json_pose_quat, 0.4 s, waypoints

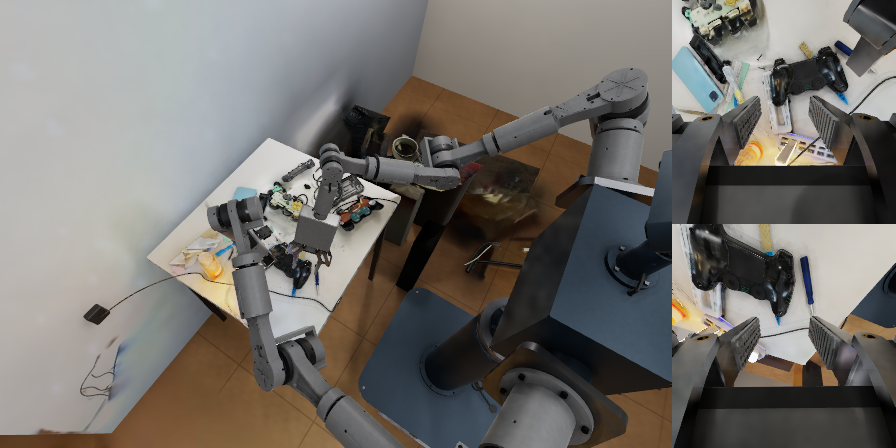R 485 126 101, 5 35 -94, -94 -31 -17, 53. L 600 160 130, 8 -26 -96, -95 27 -16, 53. Camera 204 408 989, 28 -43 -86, -84 -55 0
{"right": {"position": [0.485, 0.126, 0.101], "rotation": [0.159, -0.805, 0.565, 0.080], "gripper": 0.053}, "left": {"position": [0.600, 0.160, 0.130], "rotation": [0.045, 0.589, -0.796, 0.132], "gripper": 0.053}}

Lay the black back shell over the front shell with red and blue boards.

{"right": {"position": [0.498, 0.154, 0.070], "rotation": [0.171, -0.781, 0.596, 0.072], "gripper": 0.054}, "left": {"position": [0.629, 0.158, 0.092], "rotation": [0.050, 0.531, -0.835, 0.136], "gripper": 0.054}}
